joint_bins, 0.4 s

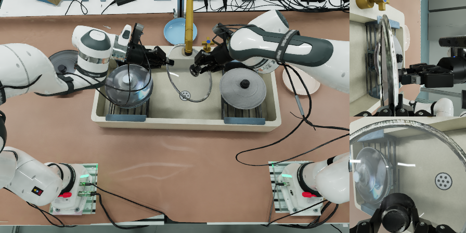R joints 26 2 15 -126 54 144 2, 429 -56 276, 1 64 -77, -4 -77 -64, 46. L joints -29 2 -2 -128 -88 124 33, 432 56 319, -4 -92 -38, -1 -38 92, 5. Camera -38 30 1035, 32 1 -95, 0 -100 -2

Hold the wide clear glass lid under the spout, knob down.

129 128 127 128 128 128 128 16 127 128 129 128 128 128 128 1
